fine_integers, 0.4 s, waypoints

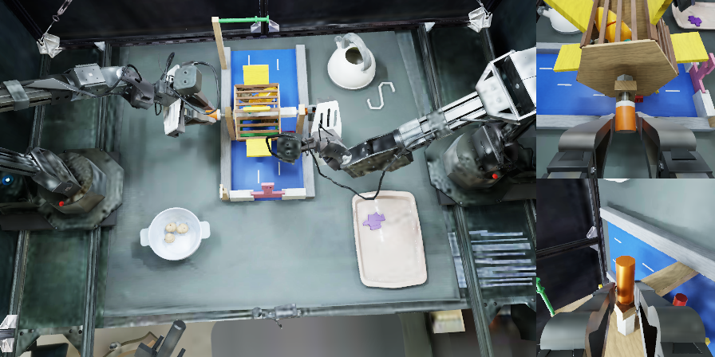R 115 -88 126, 79 26 -55, -57 1 -82, 16. L 126 141 124, -2 -74 -68, -100 2 1, 21. Camera -316 27 970, 32 -1 -95, -6 -100 -1
11514,-8835,12622,-16632,14661,-6086,1586,12618,14095,12448,17179,-17363,7437,2146

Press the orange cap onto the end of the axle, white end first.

11138,-8056,13007,-16716,14280,-5899,0,12098,12340,12975,16985,-17240,7438,944
